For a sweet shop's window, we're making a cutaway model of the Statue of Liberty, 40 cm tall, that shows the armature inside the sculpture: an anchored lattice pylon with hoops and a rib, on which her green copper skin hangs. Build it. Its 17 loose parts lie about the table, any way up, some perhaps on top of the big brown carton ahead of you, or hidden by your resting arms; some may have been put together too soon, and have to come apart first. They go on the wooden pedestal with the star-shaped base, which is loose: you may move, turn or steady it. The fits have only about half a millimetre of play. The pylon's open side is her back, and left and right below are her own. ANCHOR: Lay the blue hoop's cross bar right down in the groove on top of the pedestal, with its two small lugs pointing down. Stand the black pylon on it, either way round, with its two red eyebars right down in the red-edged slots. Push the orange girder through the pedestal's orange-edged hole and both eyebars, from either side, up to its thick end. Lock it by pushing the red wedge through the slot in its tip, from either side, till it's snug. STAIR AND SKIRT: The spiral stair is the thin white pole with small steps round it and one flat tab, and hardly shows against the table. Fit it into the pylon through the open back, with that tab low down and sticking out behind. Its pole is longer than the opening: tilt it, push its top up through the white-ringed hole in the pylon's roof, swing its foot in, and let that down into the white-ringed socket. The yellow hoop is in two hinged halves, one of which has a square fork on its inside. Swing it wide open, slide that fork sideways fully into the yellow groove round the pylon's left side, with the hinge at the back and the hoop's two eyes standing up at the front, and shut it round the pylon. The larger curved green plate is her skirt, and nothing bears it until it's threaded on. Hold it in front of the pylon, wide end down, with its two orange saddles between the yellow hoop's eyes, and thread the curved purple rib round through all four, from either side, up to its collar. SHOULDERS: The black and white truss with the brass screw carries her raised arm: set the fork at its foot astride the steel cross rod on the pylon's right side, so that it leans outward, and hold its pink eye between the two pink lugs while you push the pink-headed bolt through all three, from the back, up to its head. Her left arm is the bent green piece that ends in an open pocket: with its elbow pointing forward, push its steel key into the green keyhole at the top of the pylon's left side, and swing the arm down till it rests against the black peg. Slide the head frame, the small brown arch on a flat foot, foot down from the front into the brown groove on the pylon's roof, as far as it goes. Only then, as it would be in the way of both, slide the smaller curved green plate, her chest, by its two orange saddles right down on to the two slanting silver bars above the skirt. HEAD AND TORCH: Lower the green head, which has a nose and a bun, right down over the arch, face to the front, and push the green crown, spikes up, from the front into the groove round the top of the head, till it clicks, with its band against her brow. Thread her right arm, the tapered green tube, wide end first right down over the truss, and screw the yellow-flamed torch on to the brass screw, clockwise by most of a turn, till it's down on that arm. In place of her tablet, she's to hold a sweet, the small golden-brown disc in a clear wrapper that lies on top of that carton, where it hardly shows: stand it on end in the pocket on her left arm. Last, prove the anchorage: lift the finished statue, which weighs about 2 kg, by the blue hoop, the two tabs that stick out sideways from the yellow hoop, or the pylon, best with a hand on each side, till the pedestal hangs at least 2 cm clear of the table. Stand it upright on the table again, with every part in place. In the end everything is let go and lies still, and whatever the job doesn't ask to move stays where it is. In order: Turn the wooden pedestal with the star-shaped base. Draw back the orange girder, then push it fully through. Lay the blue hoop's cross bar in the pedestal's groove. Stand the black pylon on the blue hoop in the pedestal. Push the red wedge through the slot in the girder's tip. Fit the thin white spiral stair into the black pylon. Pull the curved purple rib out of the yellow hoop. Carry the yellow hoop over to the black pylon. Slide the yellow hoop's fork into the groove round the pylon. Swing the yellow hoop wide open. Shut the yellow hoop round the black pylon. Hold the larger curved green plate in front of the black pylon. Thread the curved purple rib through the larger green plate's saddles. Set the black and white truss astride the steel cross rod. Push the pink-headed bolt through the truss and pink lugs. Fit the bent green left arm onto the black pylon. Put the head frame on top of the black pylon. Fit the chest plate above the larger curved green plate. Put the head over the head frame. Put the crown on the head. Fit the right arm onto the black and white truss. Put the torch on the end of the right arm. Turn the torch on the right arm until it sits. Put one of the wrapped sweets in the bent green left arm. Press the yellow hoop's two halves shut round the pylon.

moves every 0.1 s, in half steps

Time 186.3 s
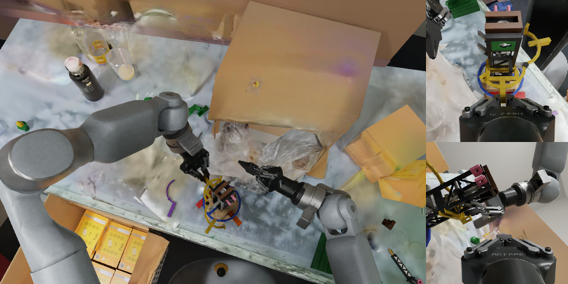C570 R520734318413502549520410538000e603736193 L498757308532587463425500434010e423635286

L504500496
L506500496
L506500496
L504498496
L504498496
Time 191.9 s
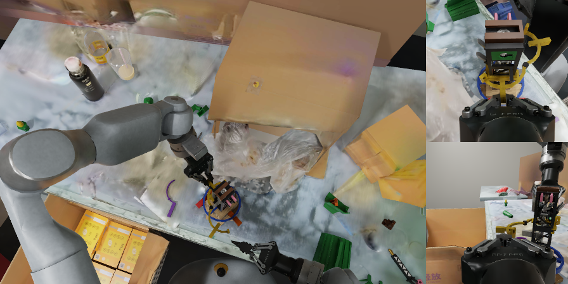C570 R513748265411520541542500591000e619703158 L501757304532587463425500434010e424634286

R470506532
R484502531
R508502528500494500500
R526500526500488500500
R536504531502486498500
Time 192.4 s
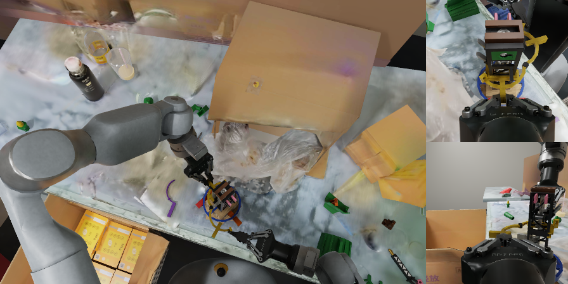C570 R512748271408519536537501593000e619711167 L501757304532587463425500434010e424634286

R535504536502486498500
R529504538502488498500
R527504542502488498500
R521502543502486498500
R519502545502486498500
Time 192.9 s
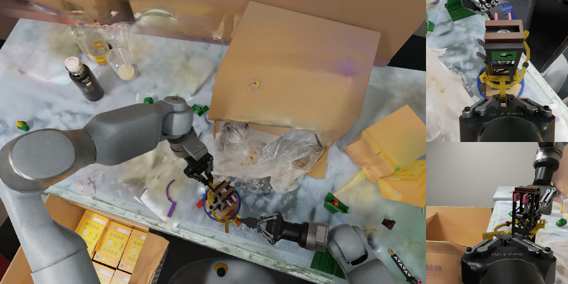C570 R518748280405519524524500597000e625717181 L501757304532587463425500434010e424634286

R513502545500486500500
R509504543500488500500e496530560
R506502530502494500500e493520537
R502500526500496500500
R500500522500492500500
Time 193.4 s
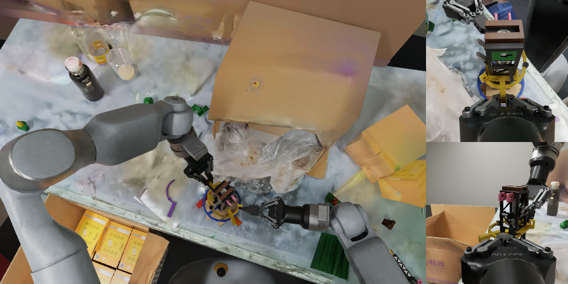C570 R520749287403519515515500599000e625722193 L501757304532587463425500434010e424634286

R500498524502494500500
R499500520500496500500
R499500512
R499500512500496500500
R497500510
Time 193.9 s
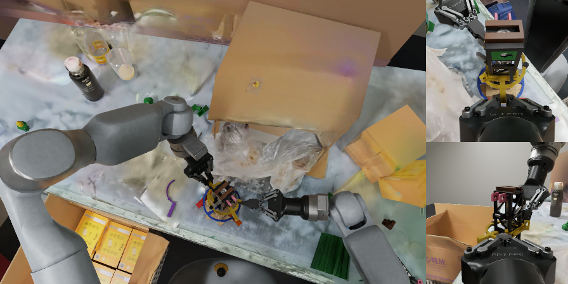C570 R520749291402519511511500599000e624724200 L501757304532587463425500434010e424634286

R497500514500498500500
R497500510500496500500
R499500510
R499500508
hold
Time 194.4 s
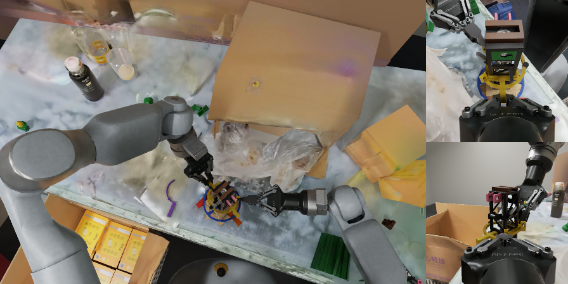C570 R519749293402519509509500600000e623725203 L501757304532587463425500434010e424634286

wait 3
R500500502
R498500504500498500500
R498500506
R498500506
R498500506500498500500
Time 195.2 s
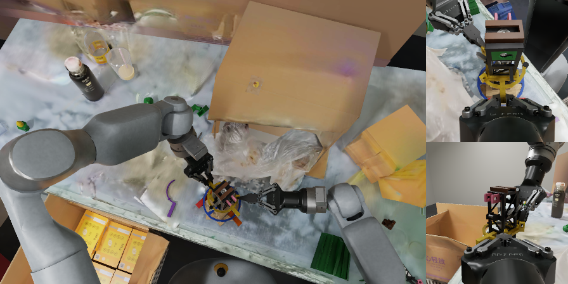C570 R519749294402519508508500600000e623726205 L501757304532587463425500434010e424634286

R498500504
R500500504
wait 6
R500500500
hold
hold
hold
R508498495
R513496489
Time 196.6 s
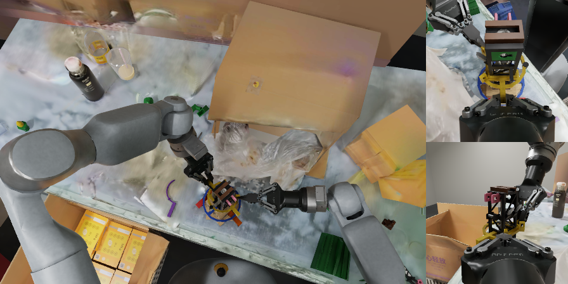C570 R520748294402519508508500600000e623726205 L501757305532587463425500434010e424634286

R525494488
R529492488
R527494490
R515498491
R511498491e518482505 L500500500500500500514
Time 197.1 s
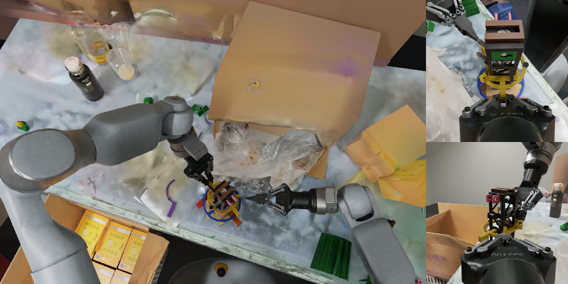C570 R525747294402519508508500600000e626723203 L501757304532587463425500434010e424634286

R513498491e522480504 L500500500500500500509
R513502491 L500502500500500500507
R509500491 L498502502
R509500491 L498502502
R512498493 L496502502
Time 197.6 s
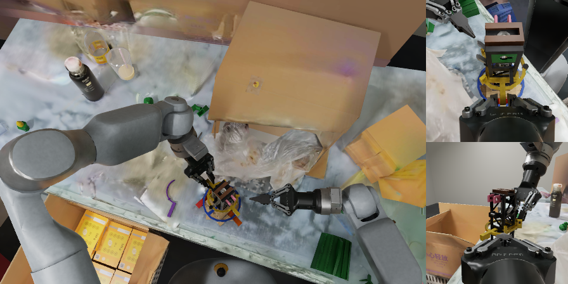C570 R528746293402519508508500600000e629720203 L501757304532587463425500434018e424634286

R512498493e516484505 L498502502
R508500493e516484505
R503504492
R499502492
R500500494
R500500494
R500500494
R498500494
R498500494
R500500494
R500500494
R498500494
R498500496
R498500496
R500500496
R500500496
R498500496
R498500496
R500500496
R500500496
R498500496
R498500496
R500500496
R500500496
R498500496
R498500496
R500500496
R508500495492506499529 L489474511
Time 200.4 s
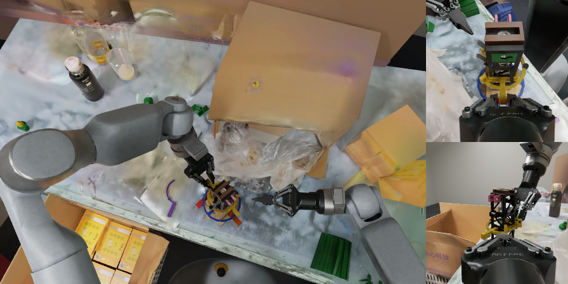C570 R530746293402520509509501600003e632717203 L500756304532587463425499434018e423633286

R516498495486514497529 L479446522
R520498493484516495522 L478430534
R511498491490510497507 L490454523
R515496489486514495500 L478476506500484500500
R523496488477522494500 L461484491496470502500
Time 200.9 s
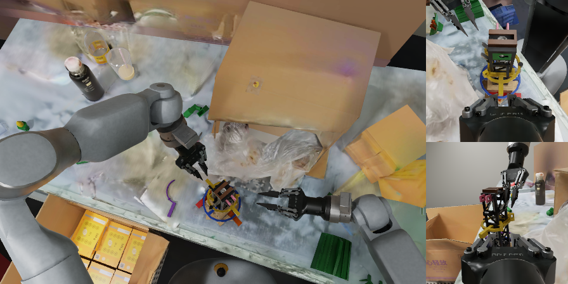C570 R535746293406525521525514596028e635710195 L494746309534587465431499428018e418629281

R529496482473522494500 L453496481496464504500
R527496482473524494500 L460508471496464504500
R527496484475524494500 L459512465494464502500
R525494482473524494500 L460512467494464502500
R527494484473524494500 L460512469494464502500
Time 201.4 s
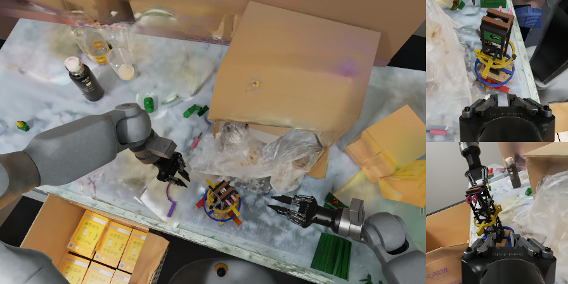C570 R544745291414538535548534581028e637701182 L482749304542588476460494409018e403627270

R527492484475524494500 L462512467496464502500
R527494486475524494500 L462512467496464502500
R525492486475524494500 L464512467494464502500e456496449
R525492486475526494500e504460470 L462512469494464502500e458498447
R525490486475526494500e508456475 L460512469496464502500
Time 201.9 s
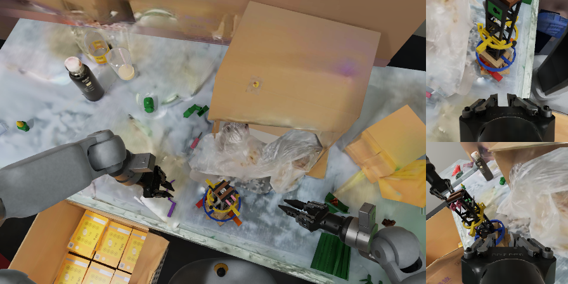C570 R552744289427552545568547557028e636694172 L471753297545589488494490401018e390628256

R525498482473522492500 L464512469496464502500
R525494486475524494500 L466510468494464502500
R525494486475524494500e539412509 L470512472494464504500
R525496482473522494500e539410517 L474514476494464506500
R527498482473522492500 L484516479495464508500
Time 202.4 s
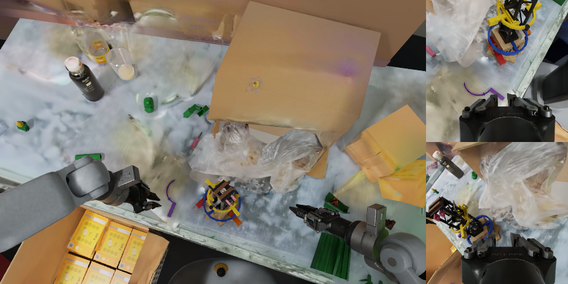C570 R560743287442567546581553526028e641678171 L461757292542591500529487405018e381632243

R527498484473522492500 L491518483495464508500
R525494486475522494500e517454517 L501518484493468511500e515478517
R525496488475524492500 L507520487493468515500e533462544
R529500484473522490500 L507522491493470517500
R529500482475520492500 L511524487491470515500
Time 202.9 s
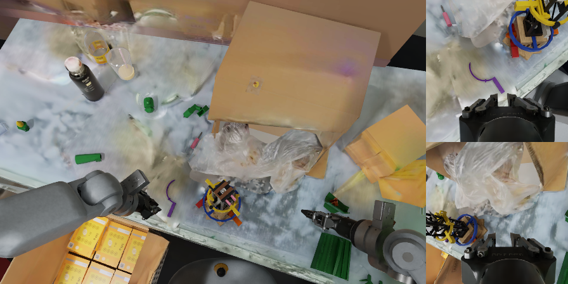C570 R569743283457581539587549493028e645670175 L460763290529596506560487421018e384629248

R538508475473518488500e518456527 L514522493491470517500e551474567
R544516467471514486500e518450533 L516522495491470517500e568462579
R545526459473508484500 L510522495493474517500
R547530457473504484500 L510522493493474515500
R533524464479502489500 L512514497495482508500e558476548
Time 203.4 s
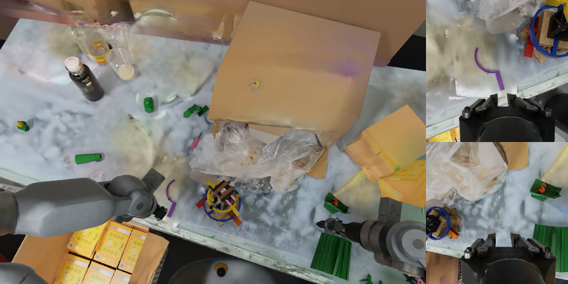C570 R580748274472594521591533474028e648662181 L463769288514599504580491440018e397626263

R534524466481500489500 L510514499497484508500e564472548
R537532455477500488500 L502516502495478512500
R535530459479500489500 L506516498495478510500
R537530457479498489500 L510514501497480510500
R539532455479498487500 L510514499497480510500e549500537
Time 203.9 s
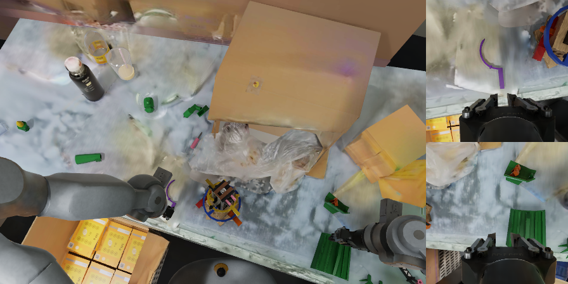C570 R591756263483598503594517469028e650660185 L464773287503600501590498457018e409624273

R535530459479498489500 L510514501497482508500e544502533
R518518473488500495500 L504508504498488506500
R515516479490500495500e503508508 L504502504
R516516477490500495500e503508510 L506498504
R515514483490500495500 L504500502
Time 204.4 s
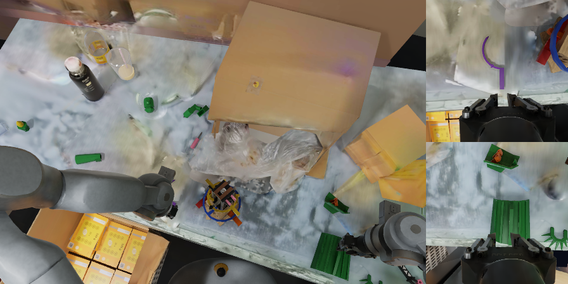C570 R597761256490599491595507468028e651660189 L464775287499600500593501464018e414624277

R513512483492498497500 L504500502
R509510485494498496500 L504498502
R507510485494500498500 L504498502e490508497
R505508490494500498500 L504498502e490508497
R505506490 L504500500
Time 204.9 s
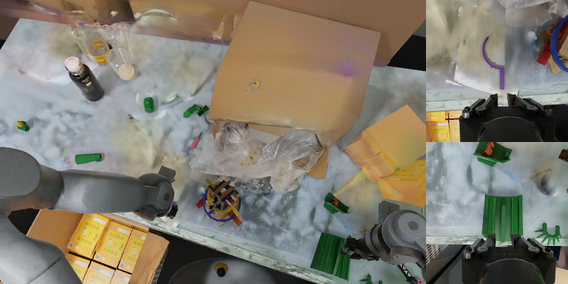C570 R599763254493599486595503469028e651660191 L464775287499600500593501464018e413625276

R503506490496500498500 L504498502
R505508490 L504498502
R503506492496500498500 L504498502
R502504494 L504498502
R498502496 L504498502
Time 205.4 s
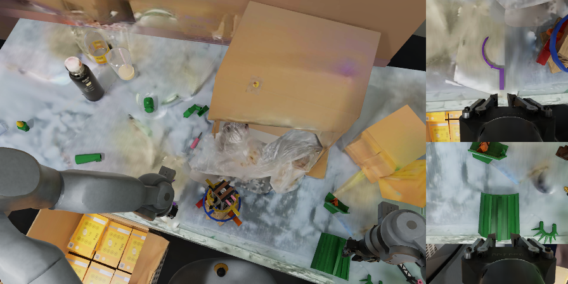C570 R601763252495599484595500469028e652660192 L464775288499600500593501464018e413625276

R498502498
hold
R498502498
R496502498
R496502498
Re498508494
Re497508492
hold
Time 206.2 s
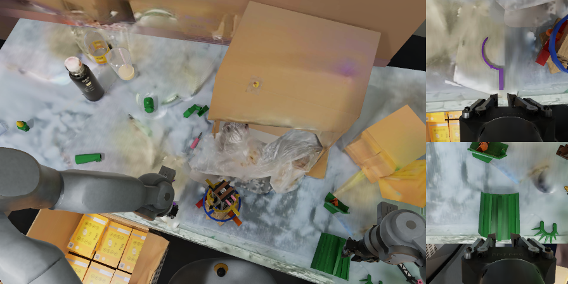C570 R601764252495598484595500468028e652661193 L465775288499600500593500464018e413625276

hold
hold
R498526506498502502500
R499548512496502502500
R503548510
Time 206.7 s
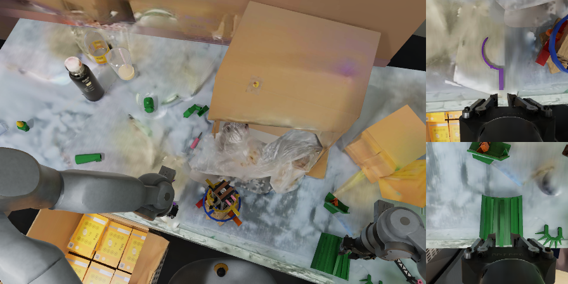C570 R600770254493598483595501468028e653660197 L465775288499600500593500464018e413625276

R500540504496500500500
R498534500
R500530498
R500522498498502500500
R500518496
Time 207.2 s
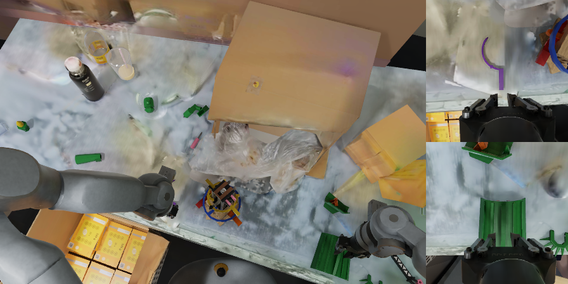C570 R600777254492598481594501467028e654660204 L465775288499600500593500464018e413625276

R500516496
R500514496
R500512496
R500512496
R500512496
